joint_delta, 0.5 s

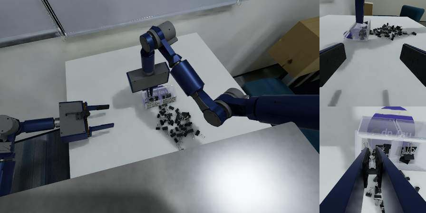R joints -50 110 71 -70 -5 106 19, 539 -69 83, 16 1 -99, 11 -99 1, 8. L joints -94 -86 98 -103 -70 81 69, 464 124 85, 11 -93 -35, -99 -12 0, 86. Torso joints 495. Base. Head -14 58. Camera 117 -14 655, 51 -13 -85, -25 -97 0

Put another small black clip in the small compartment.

R489506506527478455540493 B500500500 E500499
